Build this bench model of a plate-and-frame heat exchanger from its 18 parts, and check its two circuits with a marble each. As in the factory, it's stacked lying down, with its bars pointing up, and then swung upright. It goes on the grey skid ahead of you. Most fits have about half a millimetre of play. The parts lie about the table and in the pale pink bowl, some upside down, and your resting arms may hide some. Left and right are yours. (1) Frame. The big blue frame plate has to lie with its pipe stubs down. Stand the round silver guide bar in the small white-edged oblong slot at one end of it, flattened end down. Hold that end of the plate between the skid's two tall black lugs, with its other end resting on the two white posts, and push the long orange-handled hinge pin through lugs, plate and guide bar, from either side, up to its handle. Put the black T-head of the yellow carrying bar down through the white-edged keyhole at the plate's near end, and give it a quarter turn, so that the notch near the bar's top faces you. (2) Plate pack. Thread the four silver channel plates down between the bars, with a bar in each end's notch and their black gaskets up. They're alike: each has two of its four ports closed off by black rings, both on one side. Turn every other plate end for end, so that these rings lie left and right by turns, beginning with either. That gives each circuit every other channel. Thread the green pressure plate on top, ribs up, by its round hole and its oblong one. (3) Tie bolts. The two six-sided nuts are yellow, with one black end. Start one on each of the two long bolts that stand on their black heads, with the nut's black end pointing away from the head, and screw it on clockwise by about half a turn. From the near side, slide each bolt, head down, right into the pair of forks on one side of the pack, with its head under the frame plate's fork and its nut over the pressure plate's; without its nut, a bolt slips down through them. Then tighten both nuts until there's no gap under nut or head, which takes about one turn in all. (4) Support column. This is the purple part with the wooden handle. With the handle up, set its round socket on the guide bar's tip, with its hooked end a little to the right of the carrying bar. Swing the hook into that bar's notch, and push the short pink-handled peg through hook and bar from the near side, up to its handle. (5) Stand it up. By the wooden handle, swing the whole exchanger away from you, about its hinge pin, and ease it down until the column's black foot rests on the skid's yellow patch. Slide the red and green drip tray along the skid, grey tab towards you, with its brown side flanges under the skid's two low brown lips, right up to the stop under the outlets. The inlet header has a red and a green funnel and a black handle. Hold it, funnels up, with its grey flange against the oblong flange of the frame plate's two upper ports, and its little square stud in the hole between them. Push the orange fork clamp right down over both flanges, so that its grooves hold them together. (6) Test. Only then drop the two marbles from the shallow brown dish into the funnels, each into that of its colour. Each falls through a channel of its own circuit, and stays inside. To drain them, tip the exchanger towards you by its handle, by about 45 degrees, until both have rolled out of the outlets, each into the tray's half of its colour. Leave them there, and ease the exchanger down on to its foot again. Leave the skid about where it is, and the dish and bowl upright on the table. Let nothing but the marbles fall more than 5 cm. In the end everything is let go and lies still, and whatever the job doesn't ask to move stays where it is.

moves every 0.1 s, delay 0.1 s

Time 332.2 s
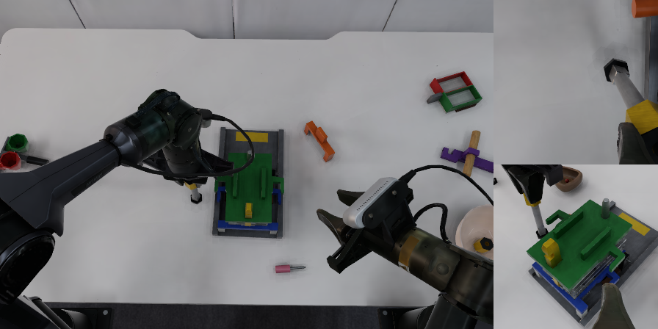C567 R532652299443559558574505567040 L476679317498600496600501494025

L512503487501483501490
L509503489501486501490
L504502492501491501490
L503502494501493501490
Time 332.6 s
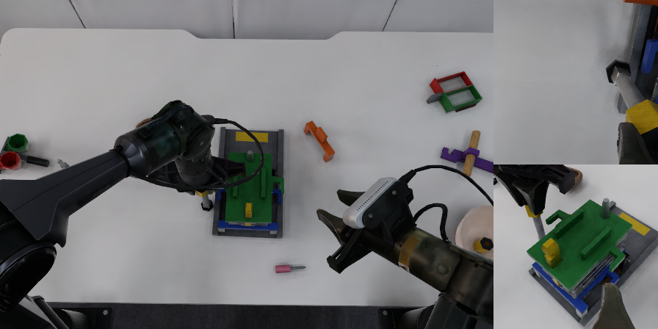C567 R532652299443559558574505567040 L480679314499600497599501511025

L502503494501494501490
L503503493501493501490
L504503493501492501490
L504503493501492501490
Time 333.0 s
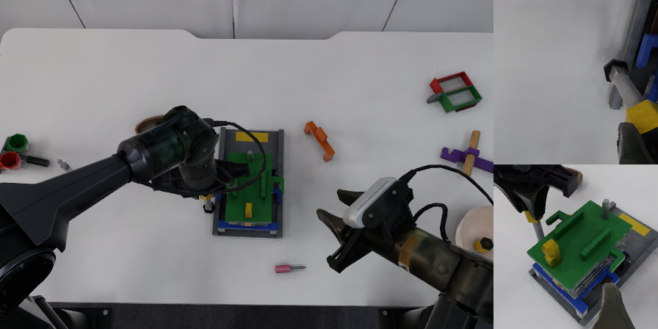C567 R532652299443558558574505567040 L482679312500600498598501519025

L502503495501495501490
L499503497
L497503499
L497502499
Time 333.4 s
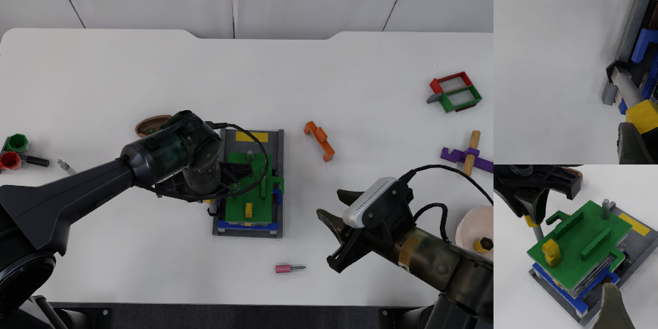C567 R532652299443559558574505567040 L483679311500600498597500524025

L497502499
L498502499
hold
hold
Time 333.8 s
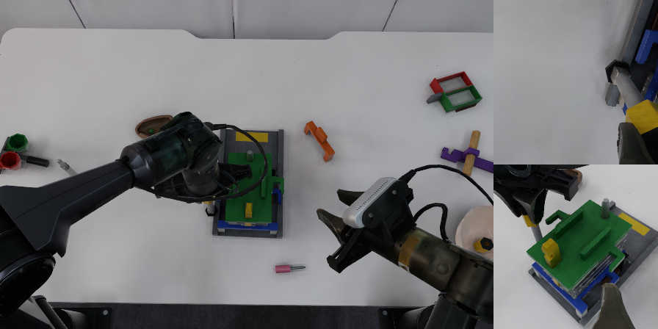C567 R532652299443559558574505567040 L482679311499600498597502523025

hold
hold
L500500499499492500490
L499500499499484500490
L499500499499478500490
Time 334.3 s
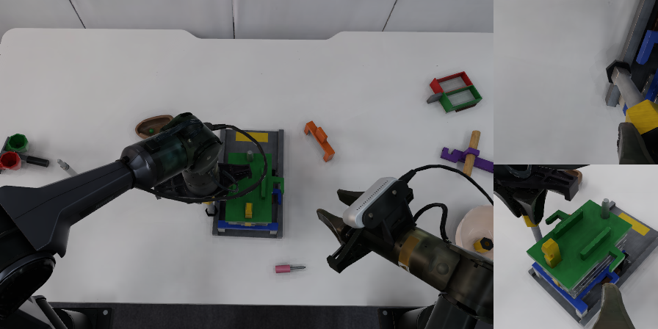C567 R532652299443559558574505567040 L482679311499600498596502530025

L499500499499477500490
L499500499499476500490
L499500499499476500490
L499500499499476500490
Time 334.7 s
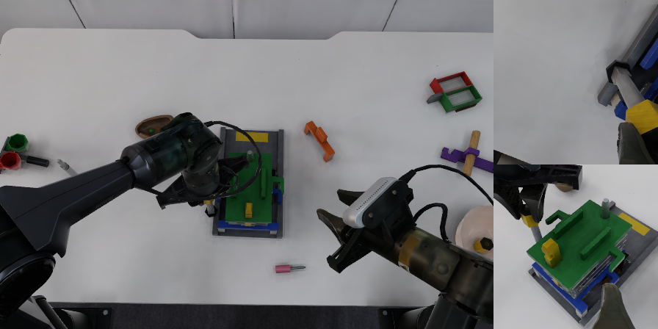C567 R532652299443559558574505567040 L482679311499600498585502553025

L500500499499476500490
L500500500499476500490
L500500500499476500490
L500500500499476500490
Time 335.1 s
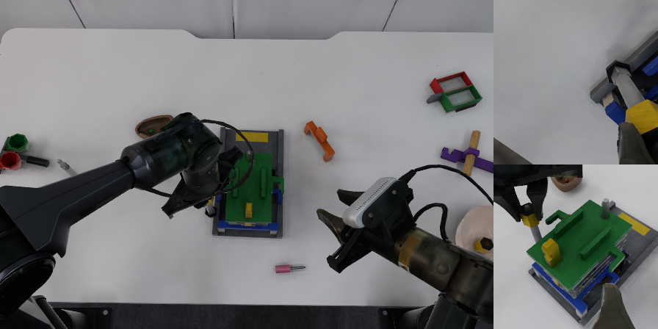C567 R532652299443559558574505567040 L482679311499600498567502574025

L500500500499476500490
L501500501499476499490
L502500502500476499490
L502500502500476499490
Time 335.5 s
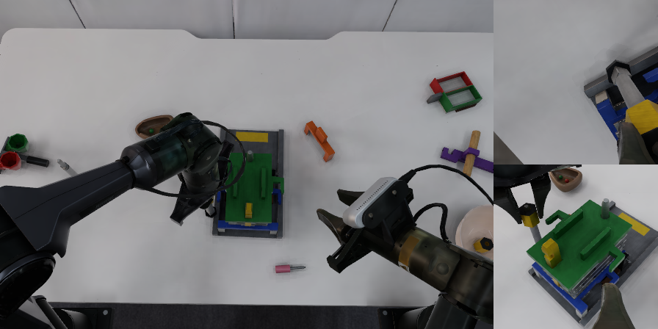C567 R532652299443559558574505567040 L482679311500600498546502589025

L501500502499476499490
L500500502497479497490
L500500502497487497490
L500500502497493498490
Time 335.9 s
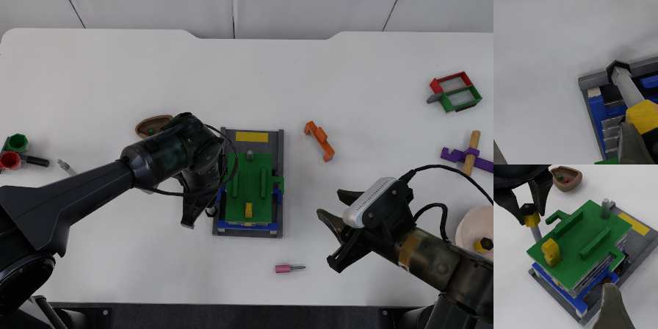C567 R532652299443559558574505567040 L482679311501600497526502597025

L500500501498496499490
hold
hold
hold
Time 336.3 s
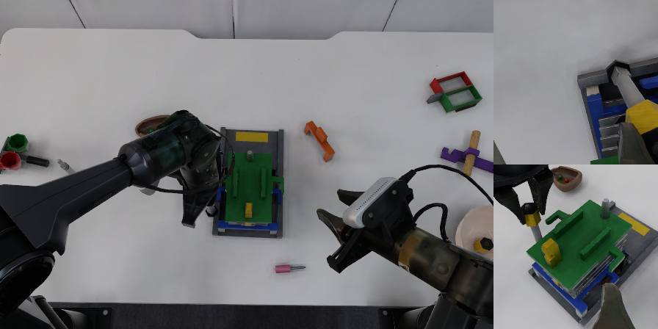C567 R532652299443559558574505567040 L482679311502600497524502597025

hold
hold
hold
hold
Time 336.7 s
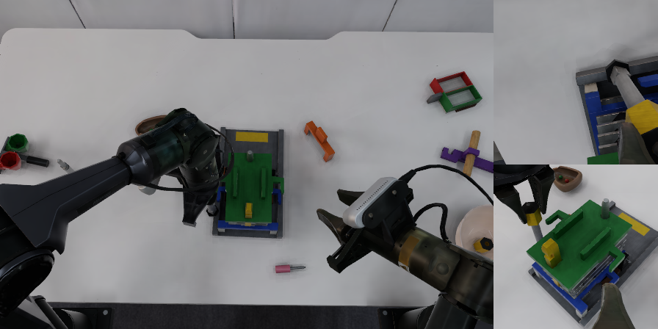C567 R532652299443559558574505567040 L483679312503600497523502597025

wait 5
L500500498500509501490
L499500498500517501490
L499500498501524501490
L499500498501526501490
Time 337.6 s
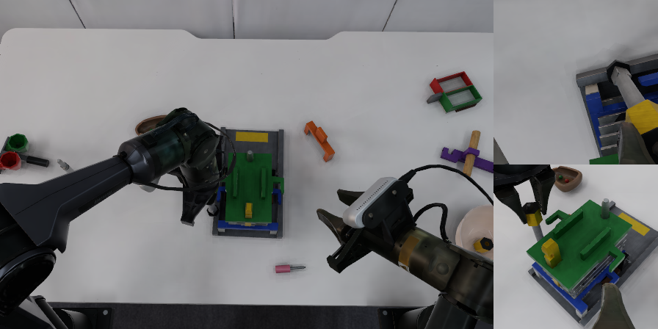C567 R532652299443559558574505567040 L483679312503600496534503594025

L499500498501526501490
L499500498501526501490
L499500498501526502490
L499500497501527502490
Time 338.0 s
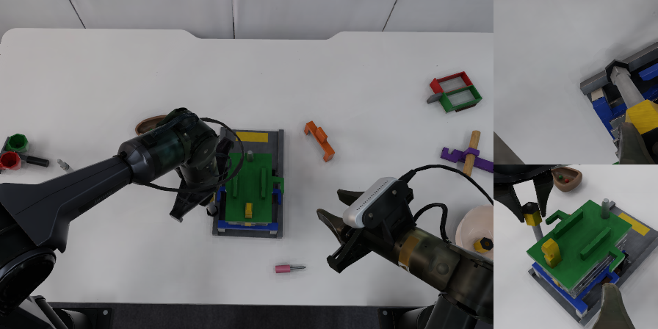C567 R532652299443559558574505567040 L483679311502600496557502582025

L499500497501527502490
L499500498501527501490
L499500498502527501490
L499500498502527502490
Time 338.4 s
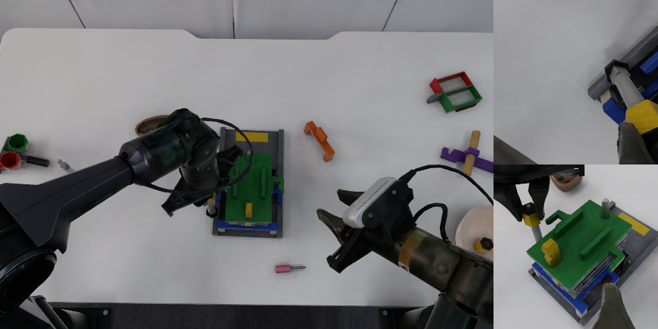C567 R532652299443559558574505567040 L482679311501600496577502564025

L500500499502527501490
L500500499502528501490
L500500499502528501490
L499500499503528501490
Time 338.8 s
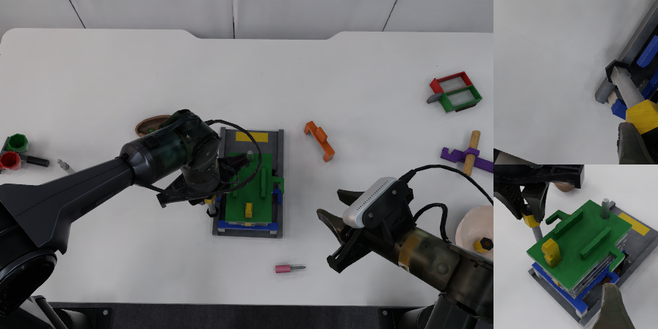C567 R532652299443559558574505567040 L483679311501600497591501541025

L499500499502519501490
L499500499502512501490
L499500499501506501490
L499500499501504501490
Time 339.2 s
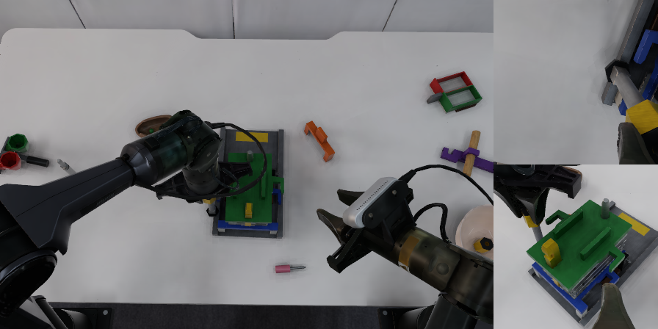C567 R532652299443559558574505567040 L483679311500600497596501527025

L506499499502504501490
L513499499502505502490
L516499503502504502490
L515499507
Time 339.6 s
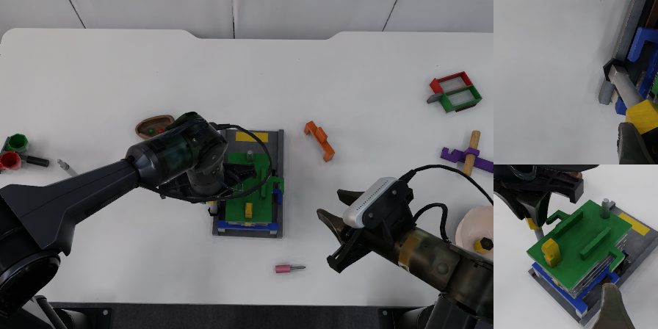C567 R532652299443559558574505567040 L486679311499600498597501523025

L508499509
L503499510
L500499510
L499500510
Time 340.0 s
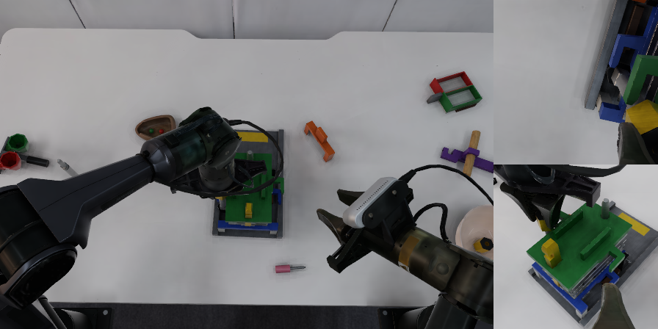C567 R532652299443559558574505567040 L489679314499600499597501523025

L498500511502500500490
L499500511
L499499510503500500490
L501499511505501500490
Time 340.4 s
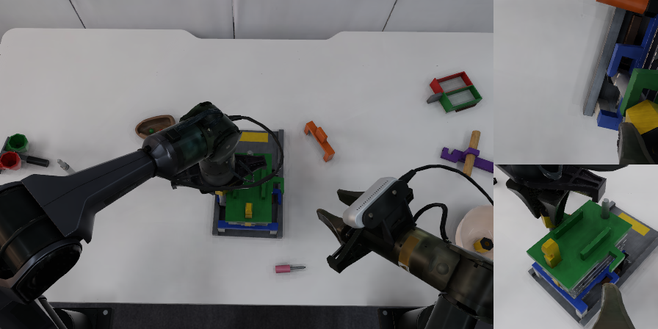C567 R532652299443559558574505567040 L488679316499600499597502524025

L501499511507501500490
L501499509506501499490
L500499507504501500490
L500499504
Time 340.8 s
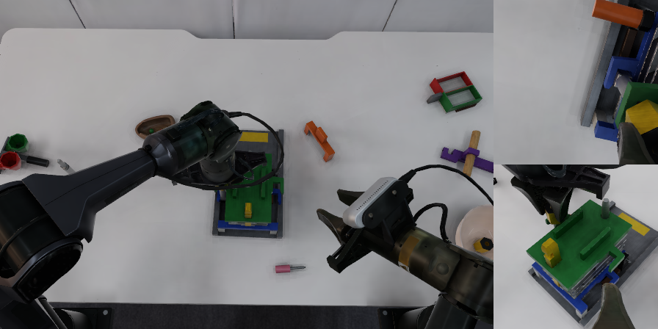C567 R532652299443559558574505567040 L488680318499600503597501523025

L500499503
L500499503
L500499503
L500499503
L500499503
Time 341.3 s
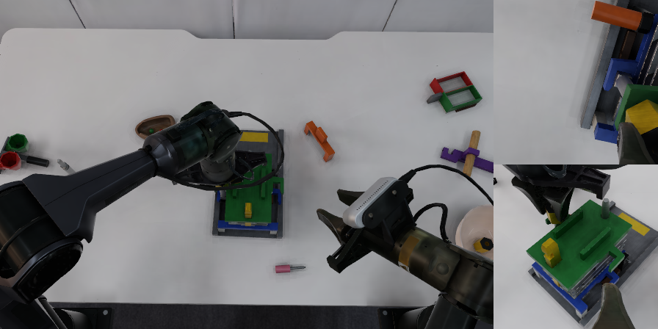C567 R532652299443559558574505567040 L488680318498600503597501523025

L499499502
L499499502
L500500502
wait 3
L499500497499500500490
L498500492497501501490
L498500490495501500490
L498500488494500500490
L499500493496499500490
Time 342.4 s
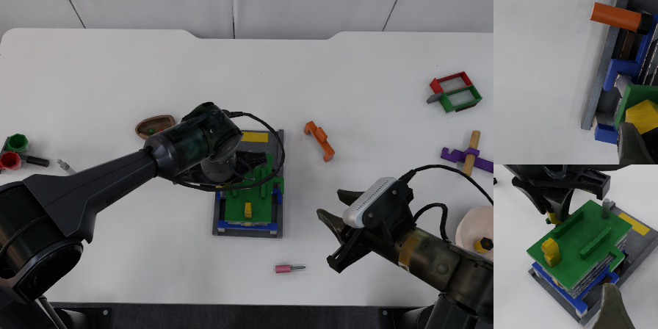C567 R532652299443559558574505567040 L488680318498600504598501522025

L499500497498499500490
L499499500500499499490
hold
L499500501500499500490
L499500504502499500490
L499499505
L499499504
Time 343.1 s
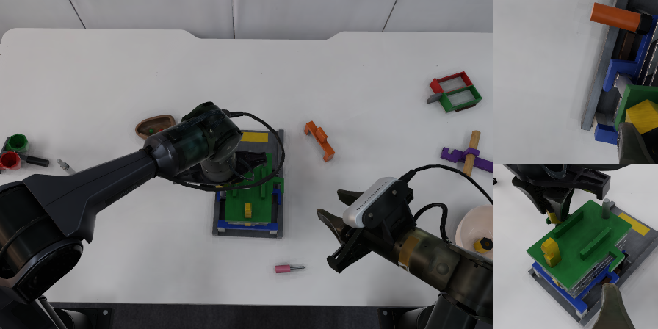C567 R532652299443559558574505567040 L488680318498600504597501522025

L499500504
L499500503
L499500503
L499500502
L499500502
L499500502
L499500502
L499500502
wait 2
L499499500497501500507
L499498499493502500500
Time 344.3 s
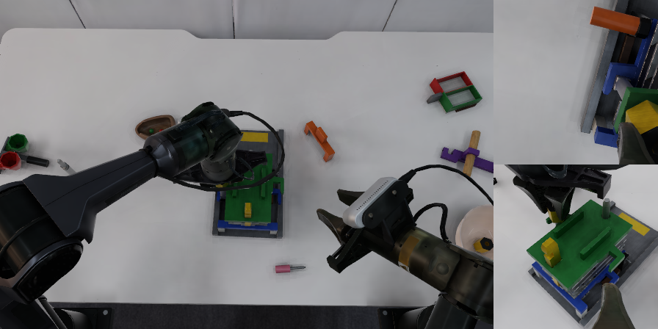C567 R532652299443559558574505567040 L488680319498600505597501523025

L499498499493510501500
L500499495494518501500
L500500494496535502500
L499500493497547502500
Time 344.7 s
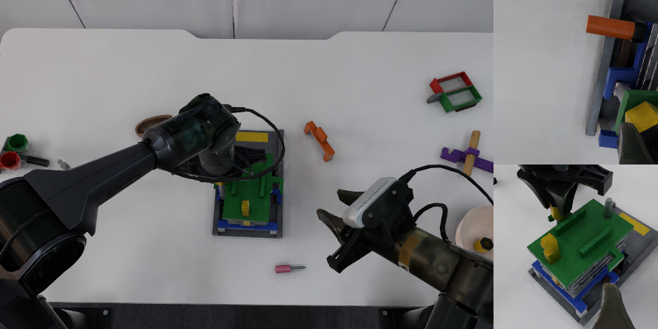C567 R532652299443559558574505567040 L488679321499600503600501506025

L499500493497556502500
L499500493497559502500
L498501494497560503500
L497501494497561503500
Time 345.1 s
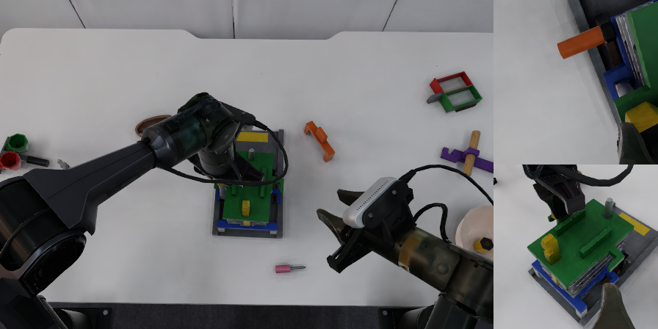C567 R532652299443559558574505567040 L488679321500600503584502446025

L497501494497561503500
L497501495498561503500
L497501496498561503500
L497501496498561503500
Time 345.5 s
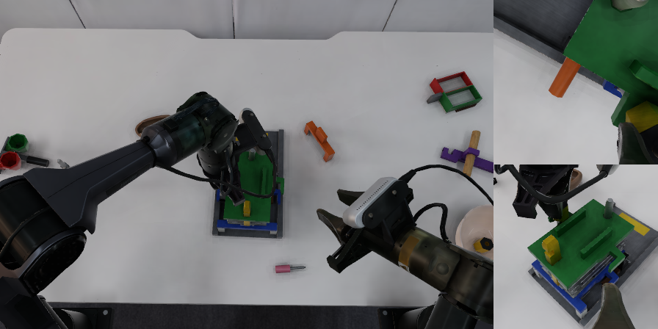C567 R532652299443559558574505567040 L488679321501600502532502405025

L497501496498561503500
L498501496498561503500
L499501497498561503500
L499501497498561503500
